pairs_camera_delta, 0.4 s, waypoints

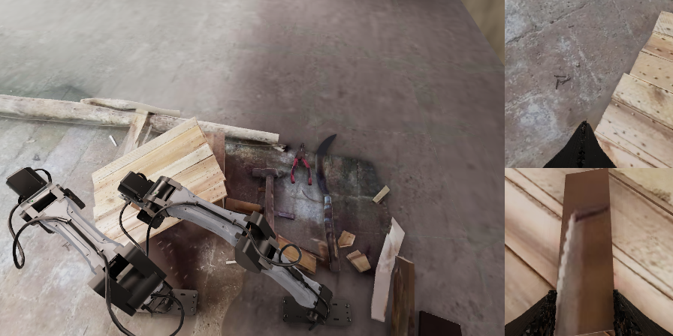R -295 135 901, -33 27 91, 45 -80 40, 40. L -521 126 814, -42 22 88, 62 -64 46, 0. Camera 977, 2 -55 -83

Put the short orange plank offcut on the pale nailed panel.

R: position x=-4 y=-5 z=-1 rotation rx=+0.7 ry=-0.6 rz=+0.6 grip=-40 | L: position x=-1 y=-8 z=-7 rotation rx=+1.6 ry=-0.9 rz=+0.8
